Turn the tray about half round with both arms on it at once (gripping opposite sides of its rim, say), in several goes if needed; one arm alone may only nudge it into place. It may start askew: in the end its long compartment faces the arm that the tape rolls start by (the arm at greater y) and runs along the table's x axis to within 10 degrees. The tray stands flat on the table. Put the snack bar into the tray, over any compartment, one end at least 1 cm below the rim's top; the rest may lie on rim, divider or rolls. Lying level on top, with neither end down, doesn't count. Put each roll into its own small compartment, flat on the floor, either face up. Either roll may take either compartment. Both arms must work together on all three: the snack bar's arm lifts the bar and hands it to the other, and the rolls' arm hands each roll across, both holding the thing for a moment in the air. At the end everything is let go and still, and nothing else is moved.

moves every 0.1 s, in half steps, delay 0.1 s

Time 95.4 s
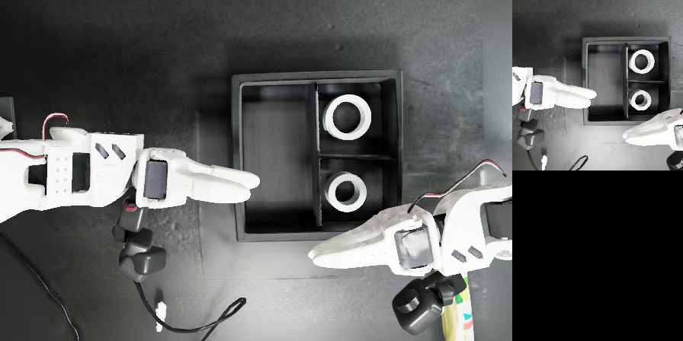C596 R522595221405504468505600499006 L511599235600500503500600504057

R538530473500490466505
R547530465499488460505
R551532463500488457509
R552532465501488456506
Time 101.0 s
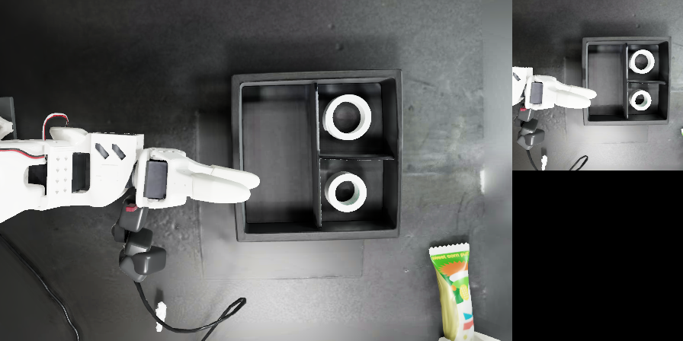C596 R562626189493600494599507511023 L511599236600500503500600504057

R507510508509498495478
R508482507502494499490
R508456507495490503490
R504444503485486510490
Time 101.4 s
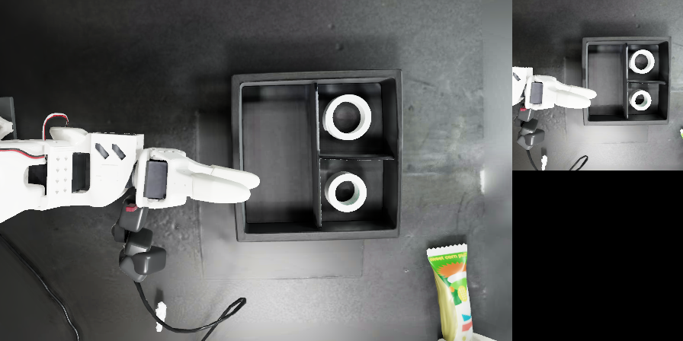C596 R561622189492599492599509513023 L511599236600500503500600504057

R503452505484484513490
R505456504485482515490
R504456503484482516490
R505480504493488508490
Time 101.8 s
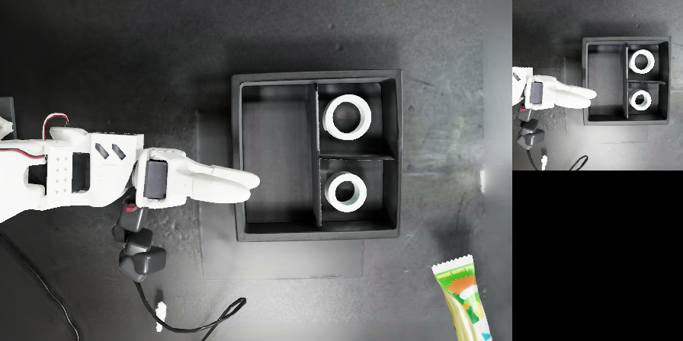C596 R561610189482595476595523521023 L511599236600500503500600504057

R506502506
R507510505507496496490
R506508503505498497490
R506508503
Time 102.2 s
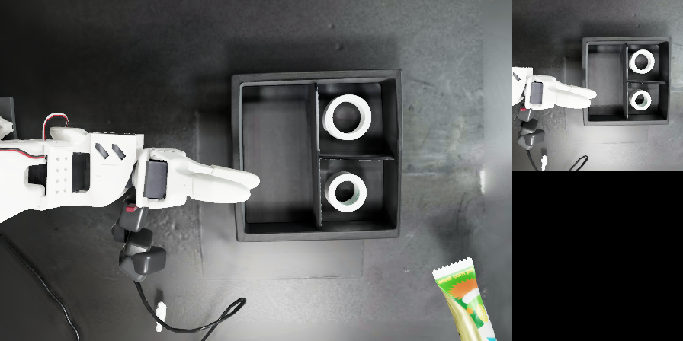C596 R561607189479594473594527522023 L511599236600500503500600504057

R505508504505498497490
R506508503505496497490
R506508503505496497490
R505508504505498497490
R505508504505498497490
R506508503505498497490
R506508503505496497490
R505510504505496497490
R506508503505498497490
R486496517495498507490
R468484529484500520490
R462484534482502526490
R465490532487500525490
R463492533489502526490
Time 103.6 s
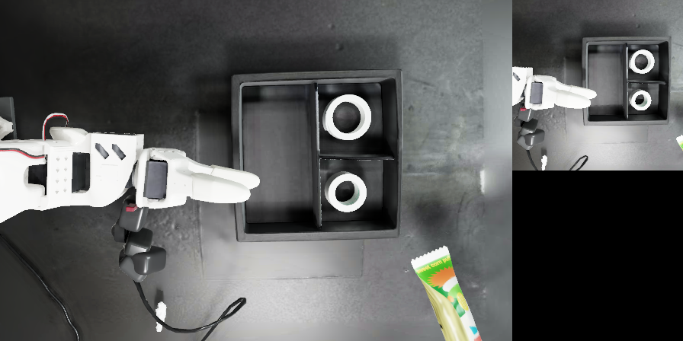C596 R554602194463584460588546516023 L511599236600500503500600504057

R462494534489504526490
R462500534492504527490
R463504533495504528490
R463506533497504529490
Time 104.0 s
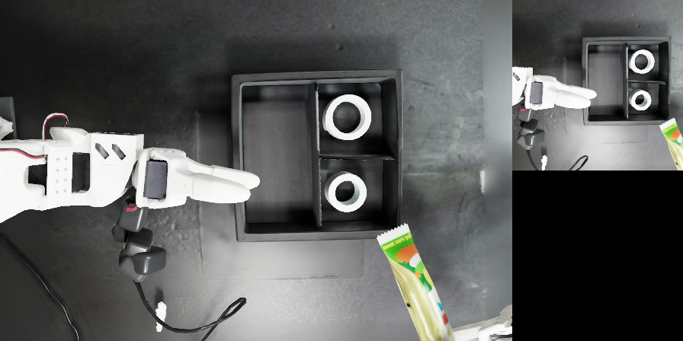C596 R545598202443568454574567506023 L511599236600500503500600504057

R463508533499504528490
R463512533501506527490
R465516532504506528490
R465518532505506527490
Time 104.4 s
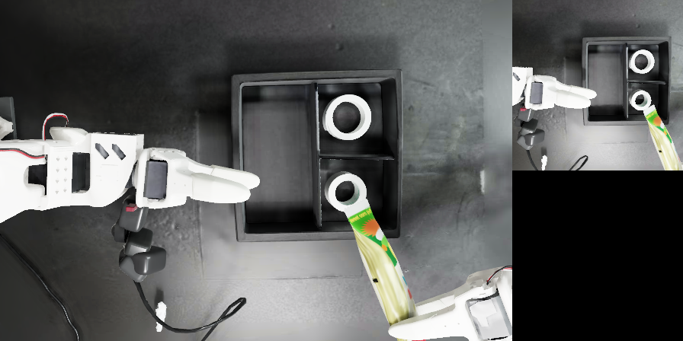C596 R537595208424546454553585498023 L511599236600500503500600504057

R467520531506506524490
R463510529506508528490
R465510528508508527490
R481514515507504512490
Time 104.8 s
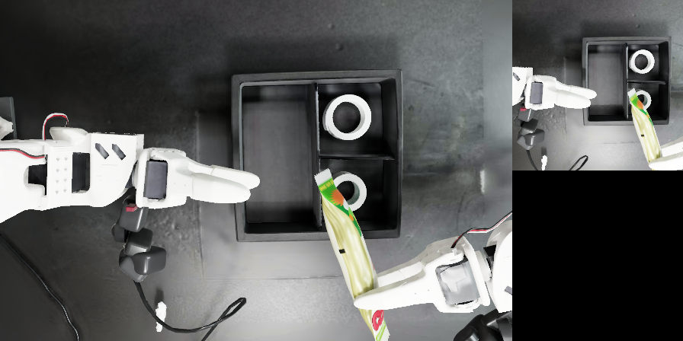C596 R529595215412525460529596496023 L511599236600500503500600504057

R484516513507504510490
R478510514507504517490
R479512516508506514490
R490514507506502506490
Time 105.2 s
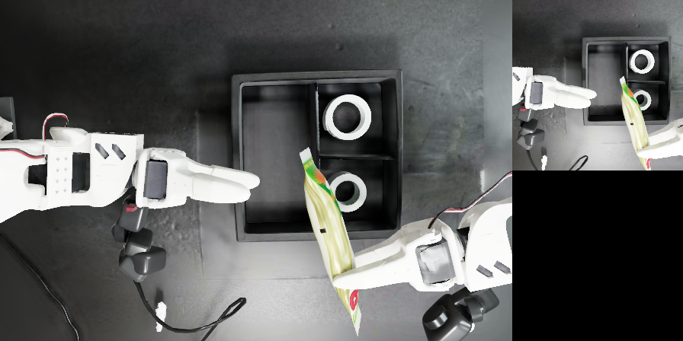C596 R525595219407514465516599497023 L511599236600500503500600504057

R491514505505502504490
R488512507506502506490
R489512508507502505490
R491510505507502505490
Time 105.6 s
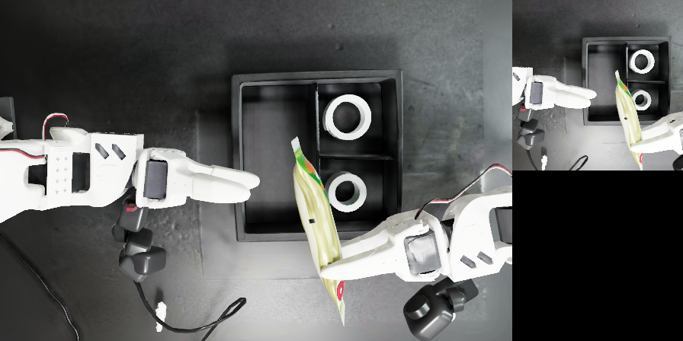C596 R522595221406507467508600498023 L511599236600500503500600504057

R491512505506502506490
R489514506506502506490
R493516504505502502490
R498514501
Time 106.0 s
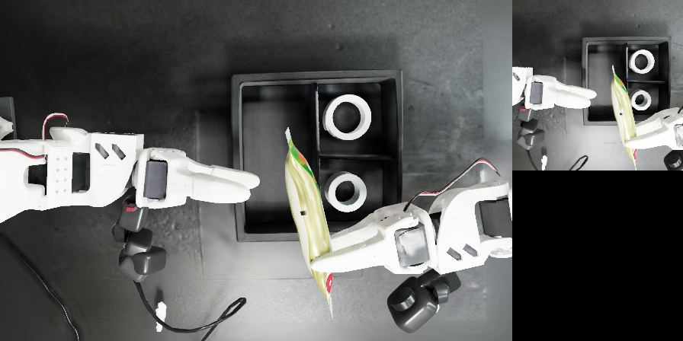C596 R520594222405500470500600500023 L511599236600500503500600504057

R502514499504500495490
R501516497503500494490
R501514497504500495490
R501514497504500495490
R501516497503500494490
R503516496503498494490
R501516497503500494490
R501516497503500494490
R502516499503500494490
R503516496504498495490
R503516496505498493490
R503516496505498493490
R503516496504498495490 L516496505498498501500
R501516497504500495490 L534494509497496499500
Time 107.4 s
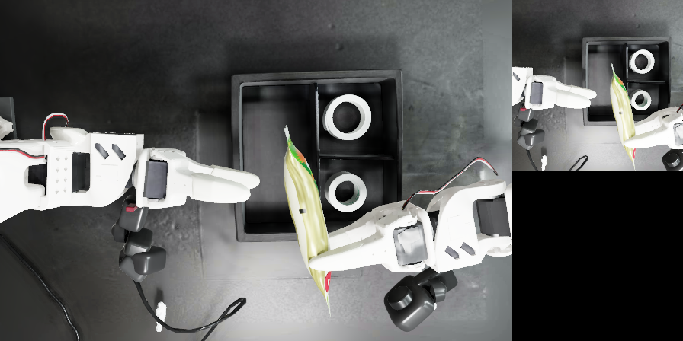C596 R520594223405499470499600500023 L511599236600501503499600505057

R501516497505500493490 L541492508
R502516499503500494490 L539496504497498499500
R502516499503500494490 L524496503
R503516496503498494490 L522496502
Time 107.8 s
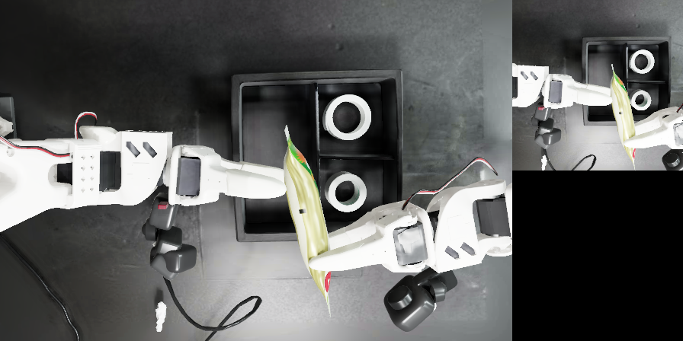C596 R520594223405499470499600500023 L518598237600500505500600504057

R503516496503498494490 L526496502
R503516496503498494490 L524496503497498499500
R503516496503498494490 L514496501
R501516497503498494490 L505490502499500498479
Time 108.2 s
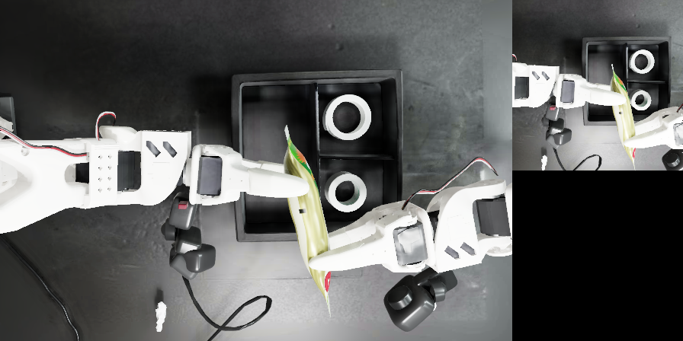C596 R520594223405499470499600500023 L522598237600500506499600504057

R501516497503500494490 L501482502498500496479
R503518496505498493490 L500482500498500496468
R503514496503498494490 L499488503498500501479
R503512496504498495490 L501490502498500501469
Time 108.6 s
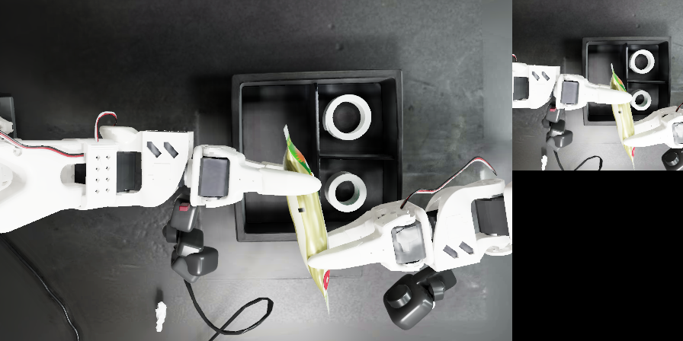C596 R520595223405500470500600500023 L522594237600497506502600504027

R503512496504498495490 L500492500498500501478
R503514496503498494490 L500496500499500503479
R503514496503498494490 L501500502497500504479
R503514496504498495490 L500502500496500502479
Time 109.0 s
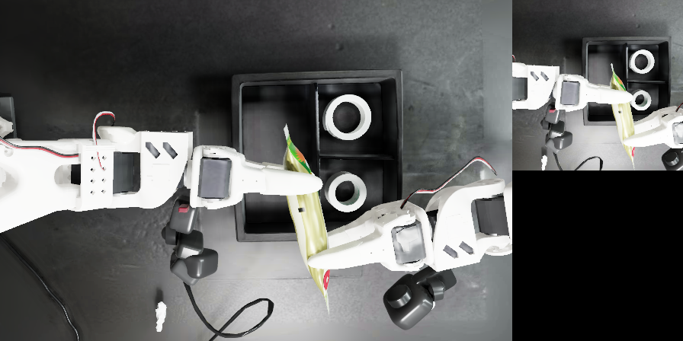C596 R520595223405500470500600500023 L522593237600498506501600504022

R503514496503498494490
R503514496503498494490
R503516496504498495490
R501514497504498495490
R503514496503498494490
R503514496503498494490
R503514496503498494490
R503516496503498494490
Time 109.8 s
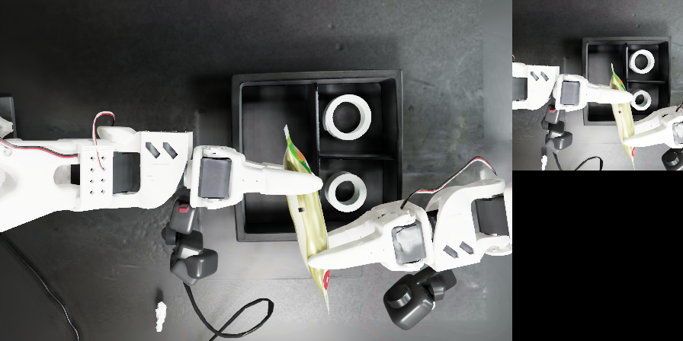C596 R520595223405500470500600500023 L522593237600499506501600504022

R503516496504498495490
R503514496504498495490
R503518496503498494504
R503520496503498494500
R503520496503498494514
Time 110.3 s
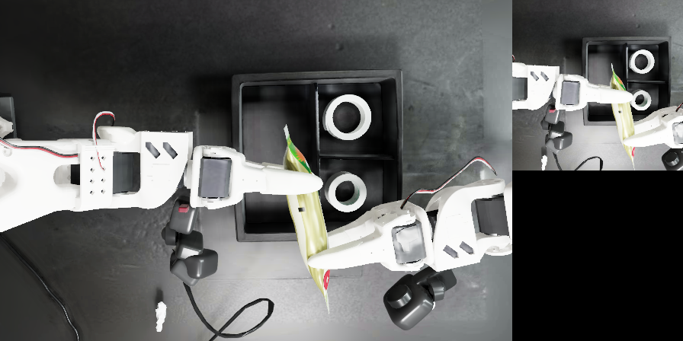C596 R520595223405500470500600500023 L522593237600499506501600503022

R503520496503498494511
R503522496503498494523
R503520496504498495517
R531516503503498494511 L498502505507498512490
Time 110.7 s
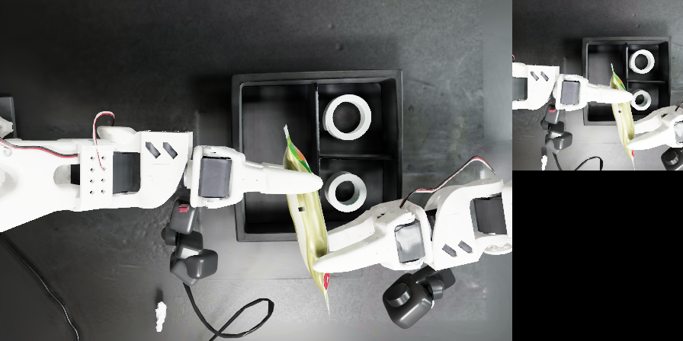C596 R520596223405499470500600499042 L522594237600499506500600502022

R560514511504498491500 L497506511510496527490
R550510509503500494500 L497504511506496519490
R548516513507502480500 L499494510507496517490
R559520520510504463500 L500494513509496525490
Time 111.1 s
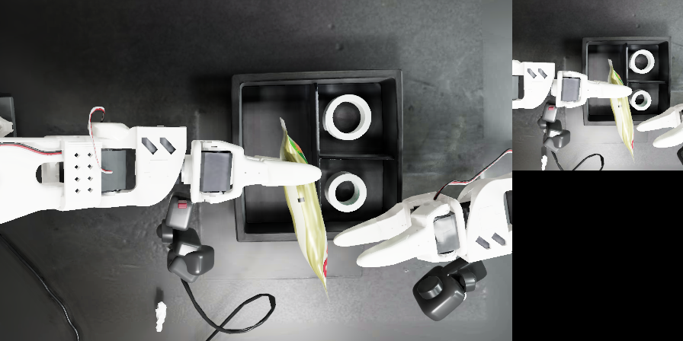C596 R528596225404501471502600500049 L522597239598517508483598504022

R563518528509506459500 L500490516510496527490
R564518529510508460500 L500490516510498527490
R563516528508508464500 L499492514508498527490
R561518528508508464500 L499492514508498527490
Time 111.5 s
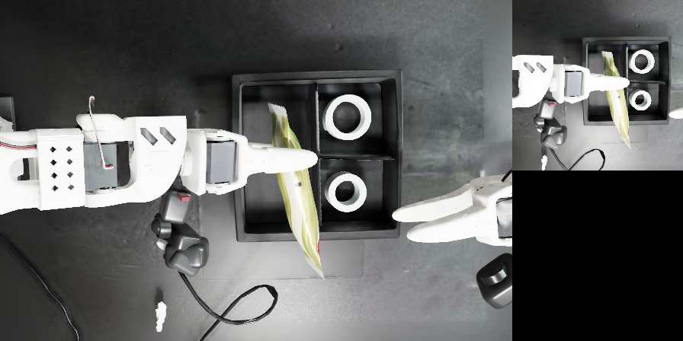C596 R540595231406526476525597503049 L521601242590541512458590508022

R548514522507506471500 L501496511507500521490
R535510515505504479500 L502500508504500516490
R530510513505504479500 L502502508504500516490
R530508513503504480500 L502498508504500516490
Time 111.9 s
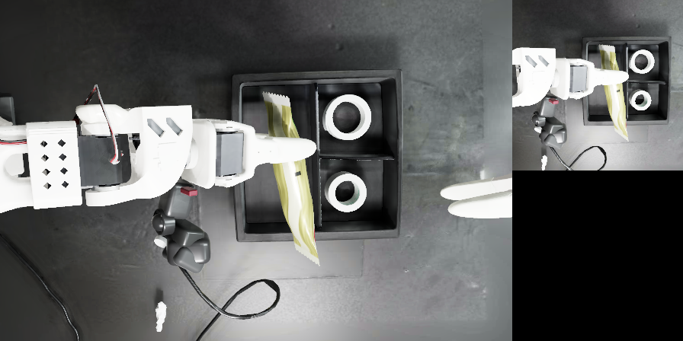C596 R548596235411542482542591503049 L521602245582556514443581510022

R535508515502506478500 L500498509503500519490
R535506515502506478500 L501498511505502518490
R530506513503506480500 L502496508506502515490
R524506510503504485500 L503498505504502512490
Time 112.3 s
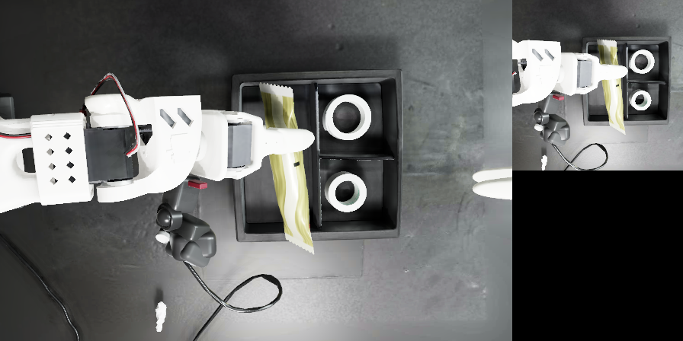C596 R555596239417554488554584501049 L520604246572568516431571511022

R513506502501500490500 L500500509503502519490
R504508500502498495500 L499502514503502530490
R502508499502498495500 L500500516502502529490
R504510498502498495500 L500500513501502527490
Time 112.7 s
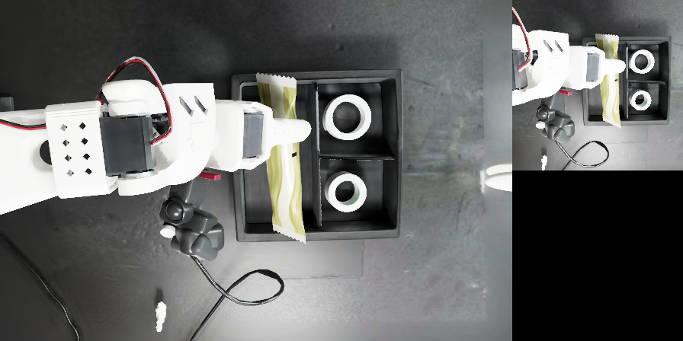C596 R556596240418556489556583500049 L518605249558580516418557511022

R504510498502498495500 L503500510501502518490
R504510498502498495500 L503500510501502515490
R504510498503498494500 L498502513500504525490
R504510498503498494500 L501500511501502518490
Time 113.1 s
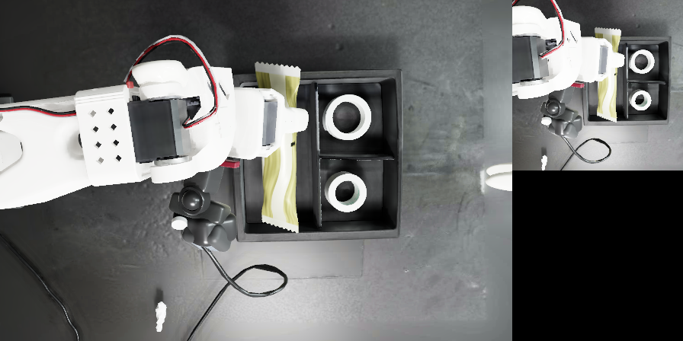C596 R557596240418556489556583500049 L517607251542590515409540511022

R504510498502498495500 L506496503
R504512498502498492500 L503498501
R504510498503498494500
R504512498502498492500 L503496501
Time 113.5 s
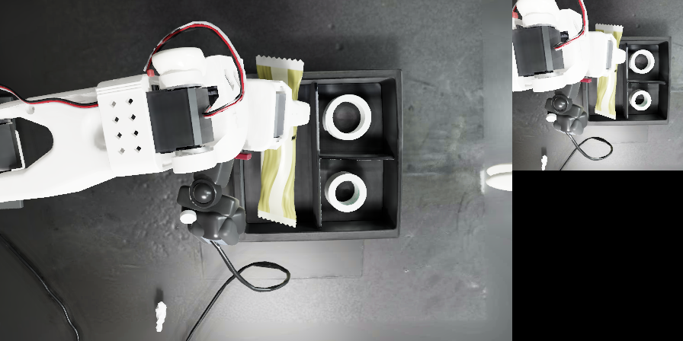C596 R557596240418555489556583500049 L517608252536592515407535511022

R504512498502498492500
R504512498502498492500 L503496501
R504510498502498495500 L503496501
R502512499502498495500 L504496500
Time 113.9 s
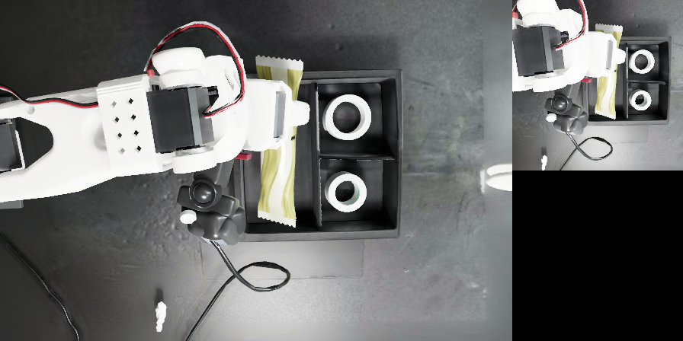C596 R557596240418556489556583500049 L517608252536592515407535511022

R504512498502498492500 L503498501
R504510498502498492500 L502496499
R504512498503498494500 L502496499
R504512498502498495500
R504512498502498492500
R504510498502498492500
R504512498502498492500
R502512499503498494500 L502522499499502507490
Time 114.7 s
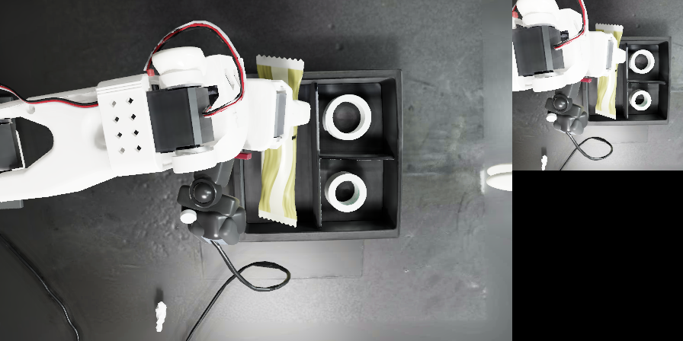C596 R557596240417555489556583500049 L517608252537592515407535511022

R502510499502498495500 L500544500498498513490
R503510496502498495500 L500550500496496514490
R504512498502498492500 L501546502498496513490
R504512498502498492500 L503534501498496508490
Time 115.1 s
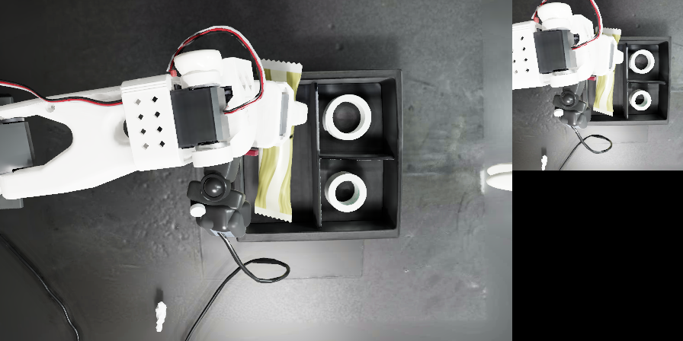C596 R557596240417555489556583500049 L516615252529595514404527511022

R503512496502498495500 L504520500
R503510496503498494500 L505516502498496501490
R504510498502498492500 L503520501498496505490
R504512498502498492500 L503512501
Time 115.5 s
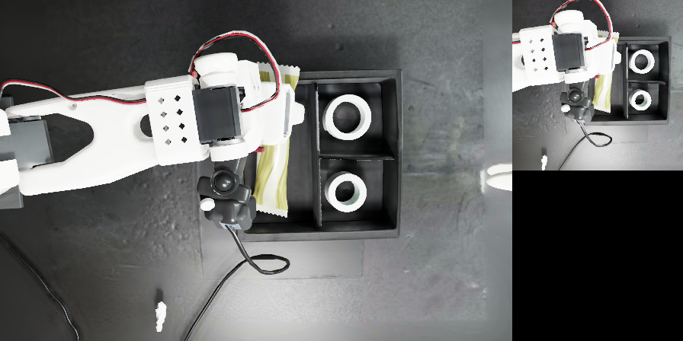C596 R557596240417555489556583500049 L516621252524596513403523511022

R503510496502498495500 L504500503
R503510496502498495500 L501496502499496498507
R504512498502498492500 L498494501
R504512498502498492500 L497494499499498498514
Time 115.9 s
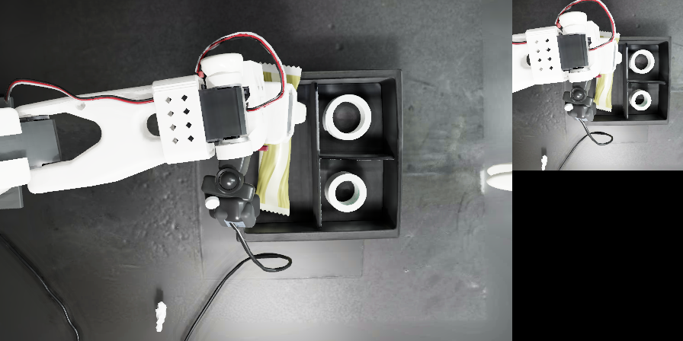C596 R557595240417555489556583500049 L517622252524596513403522510022

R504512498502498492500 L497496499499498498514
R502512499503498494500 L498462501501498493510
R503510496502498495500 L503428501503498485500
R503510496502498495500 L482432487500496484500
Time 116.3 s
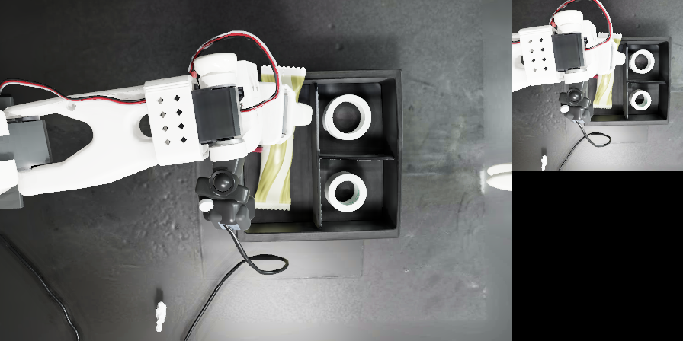C596 R557595240417555489556583500049 L516618252524596513403523510035

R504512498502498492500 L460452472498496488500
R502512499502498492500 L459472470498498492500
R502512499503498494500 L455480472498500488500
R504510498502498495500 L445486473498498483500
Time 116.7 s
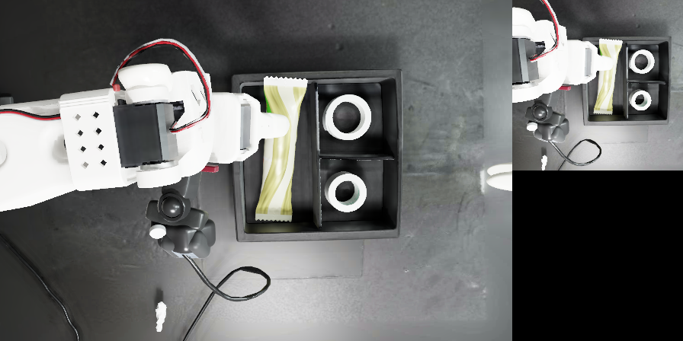C596 R557595240417555489556583500049 L508609249531594514405531507035

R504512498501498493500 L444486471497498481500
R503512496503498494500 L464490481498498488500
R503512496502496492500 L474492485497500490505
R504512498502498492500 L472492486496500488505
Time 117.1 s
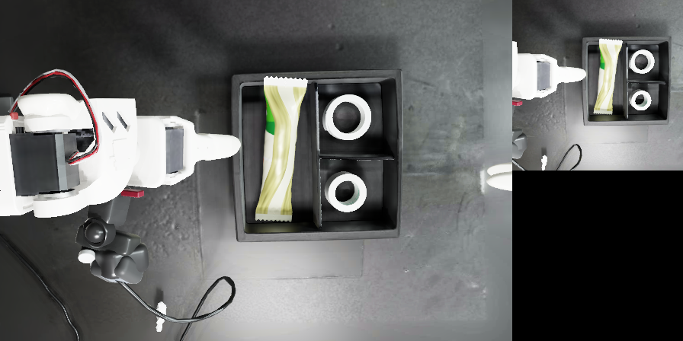C596 R557595240417555489556583500049 L499607245540591513408540505036

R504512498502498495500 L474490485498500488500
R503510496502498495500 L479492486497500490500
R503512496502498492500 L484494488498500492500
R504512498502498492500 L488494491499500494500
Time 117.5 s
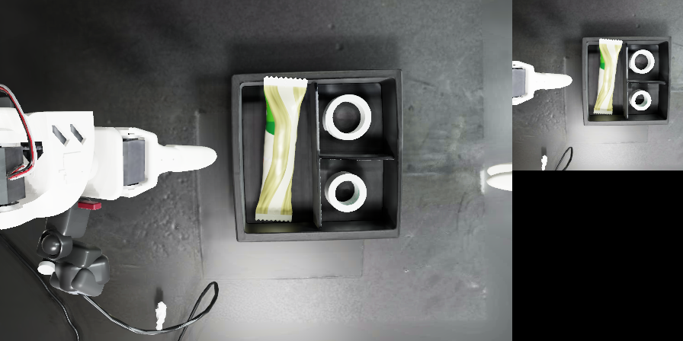C596 R557595240417555489556583500049 L494605242545588512411545505039

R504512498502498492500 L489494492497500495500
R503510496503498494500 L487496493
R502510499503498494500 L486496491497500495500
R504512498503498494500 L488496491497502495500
